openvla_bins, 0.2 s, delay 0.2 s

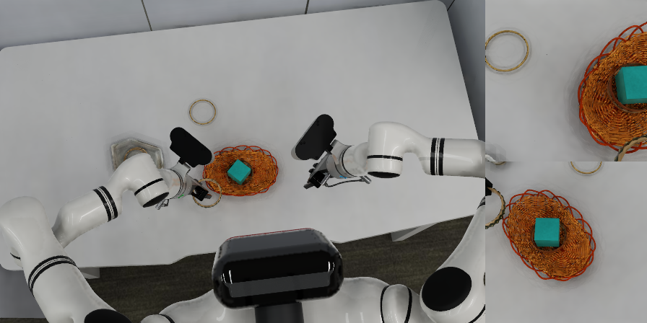R 159 18 1243, -22 9 97, 60 -78 21, 8. L -107 53 1313, 18 4 98, 79 59 -17, 5. Camera 1366, 0 -27 -96

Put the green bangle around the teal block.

128 128 128 128 128 128 30 130 126 127 128 127 128 0
